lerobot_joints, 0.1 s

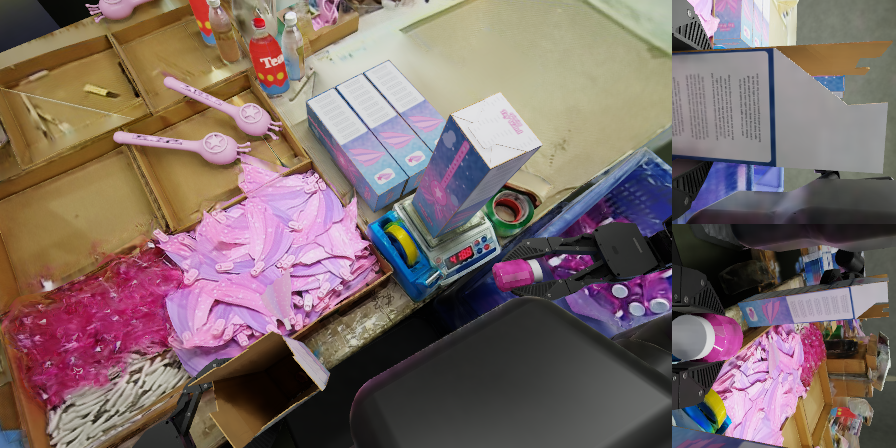R joints 99 -27 -60 -139 -47 -23 72, 128 -260 239, 29 87 -40, 94 -33 -5, 42. L joints 69 44 40 -139 43 -10 -68, 164 160 241, 11 -98 -17, -99 -11 1, 86. Camera 156 53 780, 32 -17 -93, -46 -89 0
{"right_j1.pos": 98.7, "right_j2.pos": -26.7, "right_j3.pos": -59.8, "right_j4.pos": -139.1, "right_j5.pos": -46.8, "right_j6.pos": -22.6, "right_j7.pos": 71.7, "right_grip.pos": 39, "left_j1.pos": 69.5, "left_j2.pos": 44.3, "left_j3.pos": 40.3, "left_j4.pos": -139.2, "left_j5.pos": 43.2, "left_j6.pos": -10.4, "left_j7.pos": -68.0, "left_grip.pos": 80}

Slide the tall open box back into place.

{"right_j1.pos": 95.5, "right_j2.pos": -28.6, "right_j3.pos": -56.4, "right_j4.pos": -141.9, "right_j5.pos": -48.0, "right_j6.pos": -21.7, "right_j7.pos": 71.1, "right_grip.pos": 0, "left_j1.pos": 68.7, "left_j2.pos": 46.1, "left_j3.pos": 40.2, "left_j4.pos": -140.8, "left_j5.pos": 43.7, "left_j6.pos": -8.9, "left_j7.pos": -66.7, "left_grip.pos": 43}
